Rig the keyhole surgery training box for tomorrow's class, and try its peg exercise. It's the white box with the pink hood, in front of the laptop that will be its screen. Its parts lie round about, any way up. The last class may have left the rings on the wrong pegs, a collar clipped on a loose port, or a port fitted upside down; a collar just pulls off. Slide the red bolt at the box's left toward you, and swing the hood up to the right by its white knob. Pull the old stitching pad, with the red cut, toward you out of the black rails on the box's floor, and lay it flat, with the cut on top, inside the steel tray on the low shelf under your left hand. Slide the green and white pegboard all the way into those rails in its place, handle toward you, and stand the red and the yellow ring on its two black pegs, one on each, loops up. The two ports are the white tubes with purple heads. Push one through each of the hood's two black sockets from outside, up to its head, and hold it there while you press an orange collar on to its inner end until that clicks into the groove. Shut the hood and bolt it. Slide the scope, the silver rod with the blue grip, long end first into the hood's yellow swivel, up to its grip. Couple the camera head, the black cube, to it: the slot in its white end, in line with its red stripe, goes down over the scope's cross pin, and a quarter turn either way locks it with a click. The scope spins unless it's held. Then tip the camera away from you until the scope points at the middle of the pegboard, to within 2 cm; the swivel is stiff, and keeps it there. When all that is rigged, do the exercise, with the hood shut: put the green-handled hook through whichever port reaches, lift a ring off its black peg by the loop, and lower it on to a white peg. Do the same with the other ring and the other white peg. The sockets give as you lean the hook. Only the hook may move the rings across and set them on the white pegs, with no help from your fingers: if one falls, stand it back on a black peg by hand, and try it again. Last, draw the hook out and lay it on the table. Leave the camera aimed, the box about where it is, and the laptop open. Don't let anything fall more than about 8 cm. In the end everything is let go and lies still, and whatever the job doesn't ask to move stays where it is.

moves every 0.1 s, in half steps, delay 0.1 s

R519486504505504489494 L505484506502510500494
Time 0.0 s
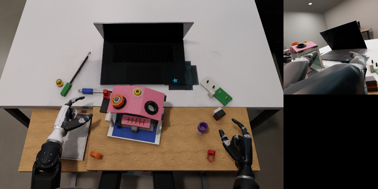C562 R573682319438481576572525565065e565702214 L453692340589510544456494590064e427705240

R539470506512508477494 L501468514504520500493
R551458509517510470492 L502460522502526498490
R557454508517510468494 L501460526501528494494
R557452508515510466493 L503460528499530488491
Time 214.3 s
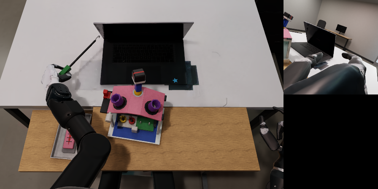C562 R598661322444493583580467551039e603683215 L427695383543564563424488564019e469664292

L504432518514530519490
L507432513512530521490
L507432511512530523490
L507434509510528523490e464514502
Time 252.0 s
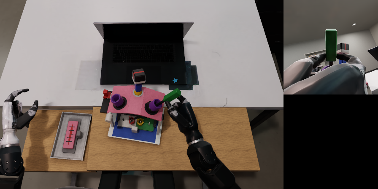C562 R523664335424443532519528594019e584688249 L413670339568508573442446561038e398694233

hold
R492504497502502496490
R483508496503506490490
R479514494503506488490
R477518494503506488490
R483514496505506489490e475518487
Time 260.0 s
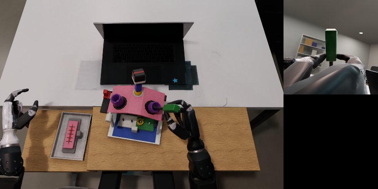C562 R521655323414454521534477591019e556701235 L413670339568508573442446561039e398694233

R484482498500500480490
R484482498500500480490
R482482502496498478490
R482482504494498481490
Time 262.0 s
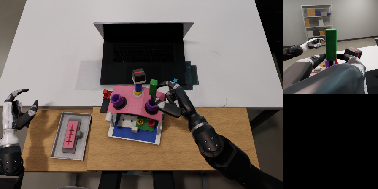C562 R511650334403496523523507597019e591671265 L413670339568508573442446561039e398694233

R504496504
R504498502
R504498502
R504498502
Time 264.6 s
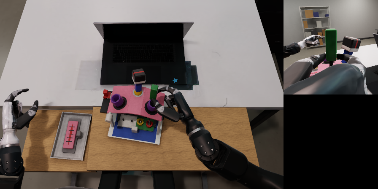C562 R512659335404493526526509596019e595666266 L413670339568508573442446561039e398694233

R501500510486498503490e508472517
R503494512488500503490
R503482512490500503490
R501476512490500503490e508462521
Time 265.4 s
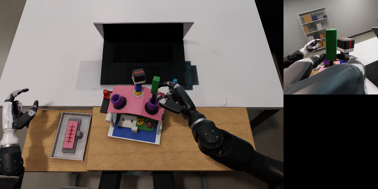C562 R513655340404493527524529593019e598655272 L413670339568508573442446561039e398694233

R501480512e505468514
R498488504e505476510
R500494500
hold
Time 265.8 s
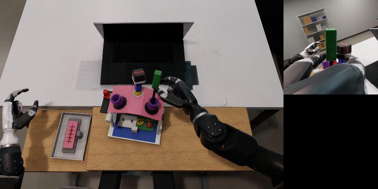C562 R514652341404494528524531592019e598652273 L413670339568508573442446561039e398694233

hold
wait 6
R514488497507500511490
R527474491515500525490
R541480488517502528490
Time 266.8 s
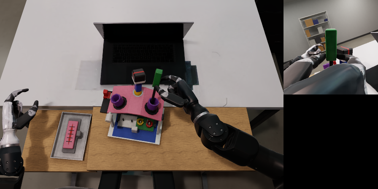C562 R516648341405484526521527594019e599653271 L413670339568508573442446561039e398694233

R543490484517502528490
R541502484515504527490
R539508484510504523490
R530498497501502514490
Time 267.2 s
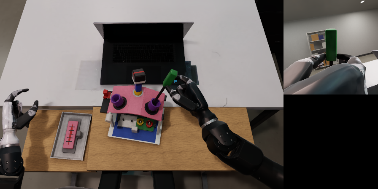C562 R522645338409466524518520596019e602658265 L413670339568508573442446561039e398694233

R523484510494500505490
R519472512
R517464508
R512460499
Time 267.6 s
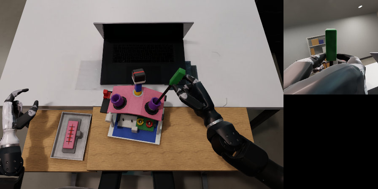C562 R527643339411462526518523596019e604658263 L413670339568508573442446561039e398694233

R509464491506502497490
R508458475516504496490e509498491
R504456461521506494490e509504485
R508452461522506496490
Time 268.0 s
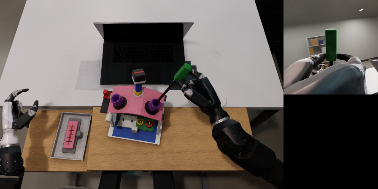C562 R528634336411462525520516597019e606655263 L413670339568508573442446561039e398694233

R512456465518506496490
R522436478510504497490
R529422487
R522442498
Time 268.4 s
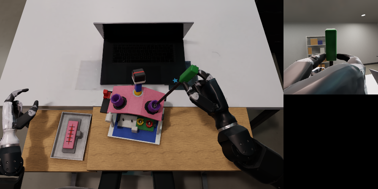C562 R531624330411461524522508597019e609653261 L413670339568508573442446561039e398694233

R510470499506504497490
hold
R500504502
R500504502
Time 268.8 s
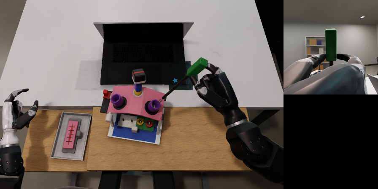C562 R533618330411461524524505597019e611648261 L413670339568508573442446561039e398694233

R500504502
R500504502
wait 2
R502500496511498489490
R503502494524498477490
R506510495525500471490
R508516497523502470490
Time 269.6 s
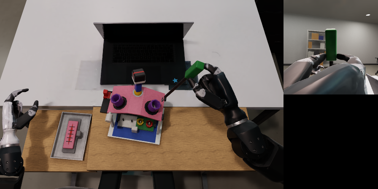C562 R533619329406470519522490597019e612647260 L413670339568508573442446561039e398694233

R506526495521500468490
R504532496519498466490
R504540498516498464490
R504542500516498464490
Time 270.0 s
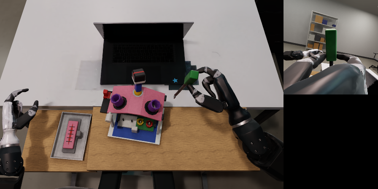C562 R532625328402488515518475595019e614645258 L413670339568508573442446561039e398694233

R504546500514498464490
R502550500512498463490
R502554500510498461490
R504556500508498461490e504494496
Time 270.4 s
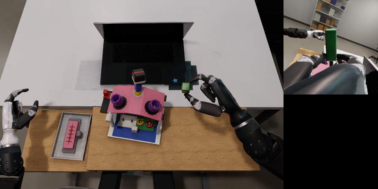C562 R532635327402512513507462592019e616643257 L413670339568508573442446561039e398694233

R506558501508498461490e504496498
R506560501506498463490
R506568501504498461490
R508568501504498459490
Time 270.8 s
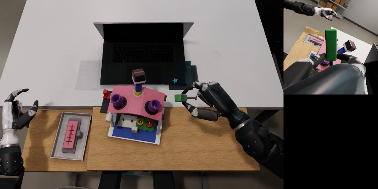C562 R532647327408538512494457590019e616641257 L413670339568508573442446561039e398694233

R508564501502498460490
R510564501502498462490
R512566501500496462490
R512570501500498460490
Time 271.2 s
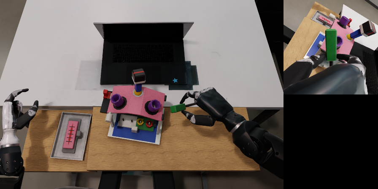C562 R534664326424564511479460589019e616639258 L413670339568508573442446561039e398694233

R508540501500500476490
R506538499498498478490
R508554499499498468490
R506542499498498476490e493508509
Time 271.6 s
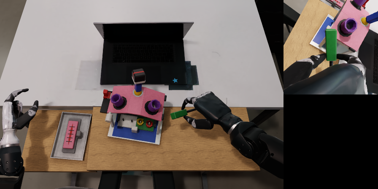C562 R536673327437577510473465590019e615638260 L413670339568508573442446561039e398694233

R506542497498498478490e491510509
R512554497497500470490
R509550493494502477490
R506546495496500478490
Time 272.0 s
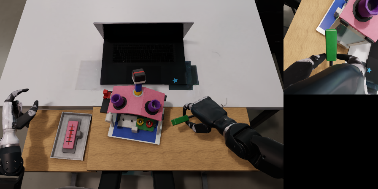C562 R539684326453588508468474591019e614639262 L413670339568508573442446561040e398694233

R512554497495500472490
R510548495494502477490
R510548495494502477490
R514552497495504474490e483524512
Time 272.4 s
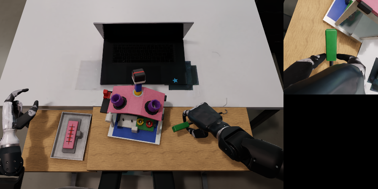C562 R542695325470595505465484592019e611640265 L413670339568508573442446561040e398694233

R512550495494502477490e483530508
R507546493494504484490
R509542493495504488490
R509536493495502490490
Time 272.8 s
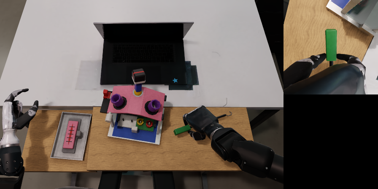C562 R544703324483598503466492594019e608644267 L413670339568508573442446561040e398694233

R510530495495502490490
R508524497497502492490e495532490
R504520496497502494490e495534488
R503520494
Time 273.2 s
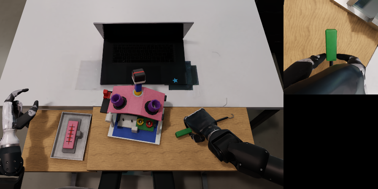C562 R546707324488599501466495594019e607647267 L413670339568508573442446561040e398694233

R503522494496502496490
R506518495497502494490
R504514498e495532488
R502510498e497528486
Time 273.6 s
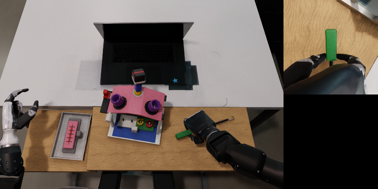C562 R547710324492600500467497594019e606650266 L413670339568508573442446561040e398694233

R500510496
R499508494
hold
hold
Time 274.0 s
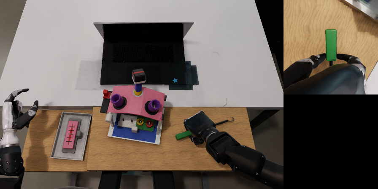C562 R547711323491600499468498595019e606653265 L413670339568508573442446561040e398694233

hold
R500508500
R500514498500498498490
R500518498
R498518498e492536483
R498518498500498498490e492544479
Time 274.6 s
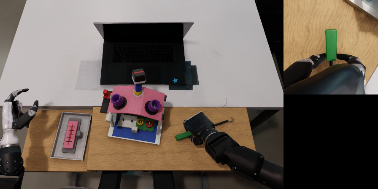C562 R547713323493600500467498594019e605655264 L413670339568508573442446561040e398694233

R497522494
R497520492
R500510498
Re497514490
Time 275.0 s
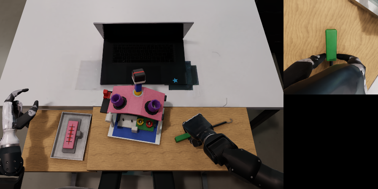C562 R547716323493600498466499594019e604660262 L413670339568508573442446561040e398694233

Re497514492
R498504498
R500504496
hold
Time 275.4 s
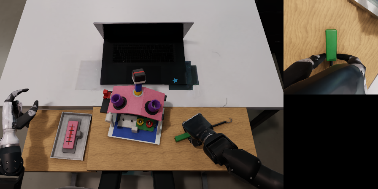C562 R547716323493600499466499594019e604661261 L413670339568508573442446561040e398694233

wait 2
R500500500500500500516
R500500500500498500516
R500500500502498500513
hold
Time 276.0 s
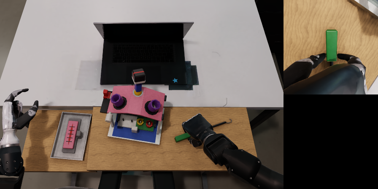C562 R546717323493600499466499594024e604662261 L413670339568508573442446561040e398694233

hold
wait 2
R504472504500502502500
R506444503
R520434514505512514505
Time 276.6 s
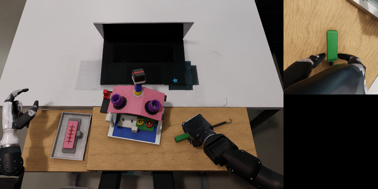C562 R546715322492600498466499594025e604662260 L413670339568508573442446561040e398694233

R529434529511522525505e516514464
R537448528511526529505e513534450
R534470515507524531500
R531478509507522531505
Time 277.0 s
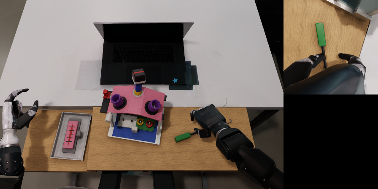C562 R551701328476597509479486597028e607662255 L413670339568508573442446561040e398694233

R535476510507520531500
R537472510509520531505e499538450
R539474510511522531500e493544450
R537476506511522533505
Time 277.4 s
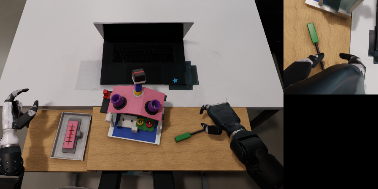C562 R557693332458588521497475597031e609667247 L413670339568508573442446561040e398694233

R532480501509518533505
R536476500511518531505
R538474500513520531500e481540456
R538474496513520533505e477544454
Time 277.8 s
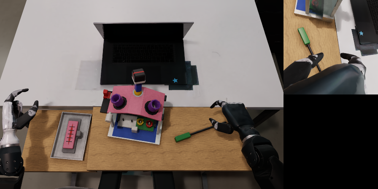C562 R565685334443573537517466592035e607674238 L413670339568508573442446561040e398694233

R536476494516520535505
R539476492515518533505
R539476490515518531500
R543474488515518531500
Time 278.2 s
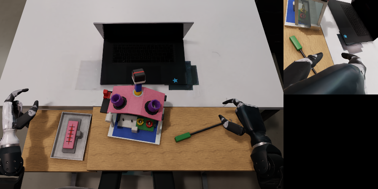C562 R572679333435556551535461586038e604679232 L413670339568508573442446561040e398694233

R543474486517518532500
R545474483517518530500e467534467
R544476481517518530500
R544472479519518532500
